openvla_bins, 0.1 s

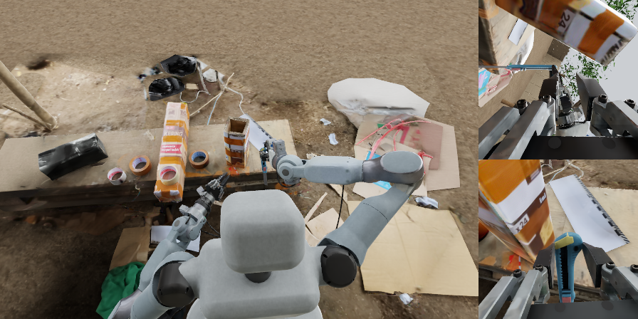R 117 -40 1238, -24 -23 94, 95 -25 18, 33. L -56 72 1157, 53 -67 52, -39 -74 -55, 20. Camera 1186, -2 -56 -83

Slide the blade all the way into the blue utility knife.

128 128 126 126 126 143 0 132 127 129 125 131 126 50
